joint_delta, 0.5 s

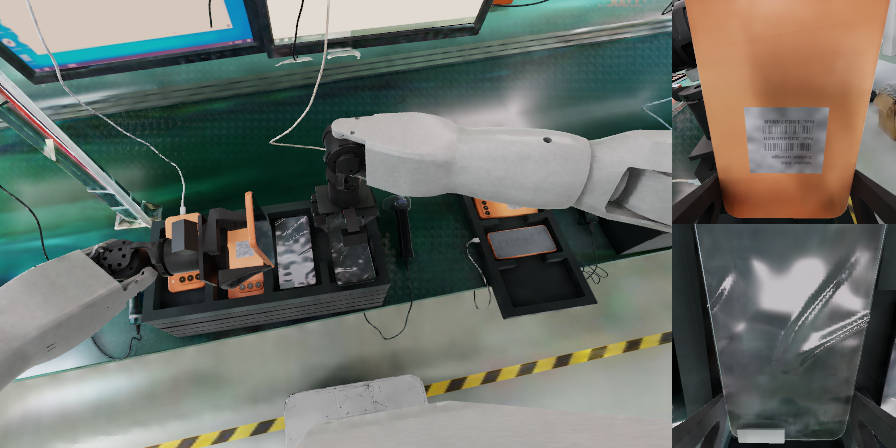R joints -62 -32 86 99 21 25 85, 476 -9 187, -13 0 -99, -2 100 0, 75. L joints 31 73 -66 -111 53 -31 45, 398 142 307, 0 -100 -1, -99 0 -16, 75. Torso joints -205. Base. Head -9 63. Camera 168 49 803, 45 -6 -89, -15 -99 -1

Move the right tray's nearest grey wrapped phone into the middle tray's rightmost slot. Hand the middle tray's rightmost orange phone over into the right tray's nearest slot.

R482500520496499498482459 L500500500500500500501460 B500500500
